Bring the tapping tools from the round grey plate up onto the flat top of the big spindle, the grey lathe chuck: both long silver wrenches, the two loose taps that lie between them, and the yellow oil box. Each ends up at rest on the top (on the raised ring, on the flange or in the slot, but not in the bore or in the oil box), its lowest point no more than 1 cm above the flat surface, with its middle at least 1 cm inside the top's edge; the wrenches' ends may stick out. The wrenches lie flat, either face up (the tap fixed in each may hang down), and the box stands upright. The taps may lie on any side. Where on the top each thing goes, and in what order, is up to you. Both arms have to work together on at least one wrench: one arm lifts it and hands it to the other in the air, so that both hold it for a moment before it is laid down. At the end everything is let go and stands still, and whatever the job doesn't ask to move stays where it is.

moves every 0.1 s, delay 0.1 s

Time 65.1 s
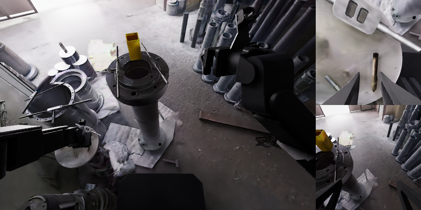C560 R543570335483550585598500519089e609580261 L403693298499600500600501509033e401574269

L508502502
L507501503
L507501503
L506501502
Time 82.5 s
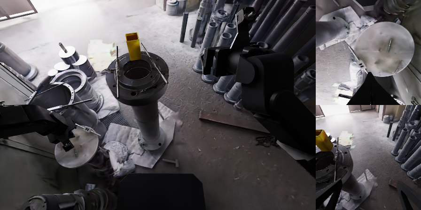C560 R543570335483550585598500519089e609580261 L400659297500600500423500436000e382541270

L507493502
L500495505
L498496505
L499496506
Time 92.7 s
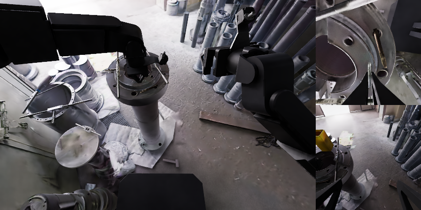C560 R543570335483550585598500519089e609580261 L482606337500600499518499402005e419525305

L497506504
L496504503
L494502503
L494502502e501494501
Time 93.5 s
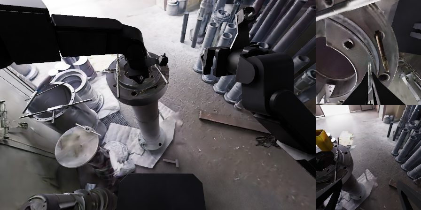C560 R543570335483550585598500519089e609580261 L482608338500600499518499402005e420525306

L496498503
L497499502
L497500501
L498500501
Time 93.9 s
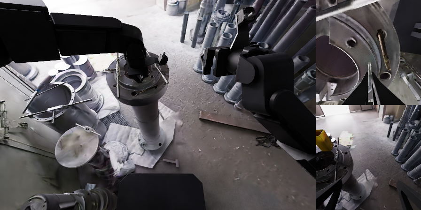C560 R543570335483550585598500519089e609580261 L482608339499600500518500402005e420525306

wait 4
L499500500500500500525
L500500500500500500525
L500500500500500500520
hold
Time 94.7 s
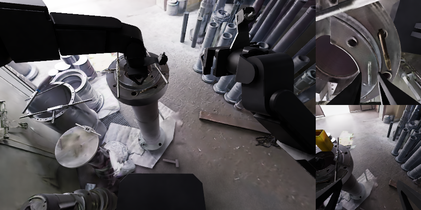C560 R543570335483550585598500519089e609580261 L482607339499600500518500402029e420524306

hold
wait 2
L500491499
L500481498
L499465492
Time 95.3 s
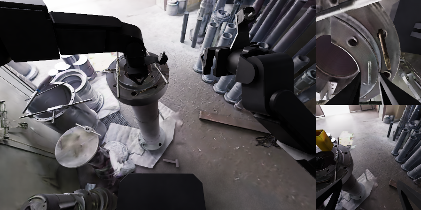C560 R543570335483550585598500519089e609580261 L482605339499600500519500402029e419522305

L496457485
L491455477501501499531
L491456471501501498531e475467486
L494464470500503498540e481468487
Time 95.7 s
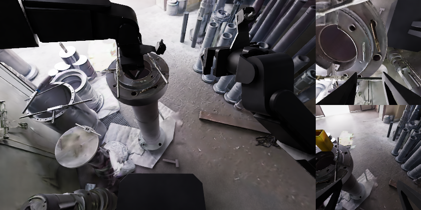C560 R543570335483550585598500519089e609580261 L479591334498600500521500402050e414515303

L492470475501504501532
L496487483499502500521
L498497489499501499506
L499501495
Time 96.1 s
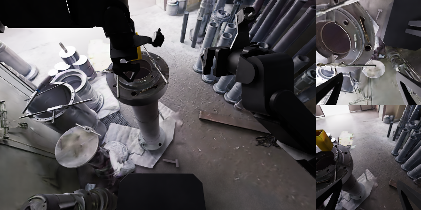C560 R543570335483550585598500519089e609580261 L477581328499600502518502402089e409506300

L498501495
L498501495
L498501495
L499500497
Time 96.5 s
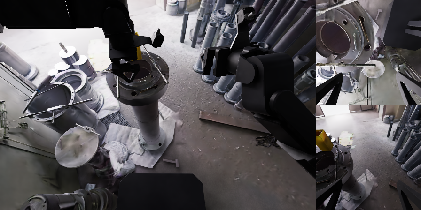C560 R543570335483550585598500519089e609580261 L477581327499600501518501402089e409506299

hold
hold
hold
hold
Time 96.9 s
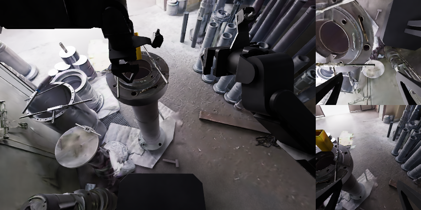C560 R543570335483550585598500519089e609580261 L477581327499600501518501402089e408506299

hold
hold
hold
hold
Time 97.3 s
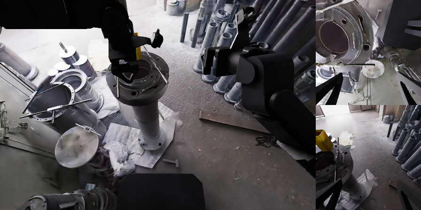C560 R543570335483550585598500519089e609580261 L477581327499600501518501402089e408506299

hold
hold
hold
hold
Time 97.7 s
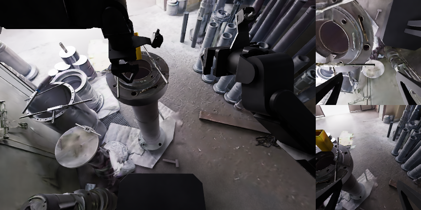C560 R543570335483550585598500519089e609580261 L477581327499600501518501402089e408506299

done
